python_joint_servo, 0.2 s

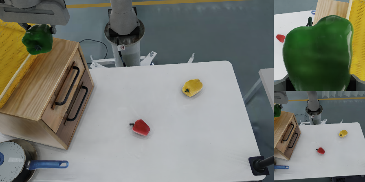R joints -14 -13 -15 -115 -4 107 27, 441 -255 470, 7 -4 -100, -16 -99 3, 62. Camera 981 12 997, -48 2 -88, 9 100 -2
arm.servo_j([-0.236, -0.226, -0.259, -2.010, -0.061, 1.875, 0.474])
arm.gripper.move(0.062)

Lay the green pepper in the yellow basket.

arm.servo_j([-0.261, -0.161, -0.311, -1.904, -0.031, 1.799, 0.396])
arm.gripper.move(0.058)
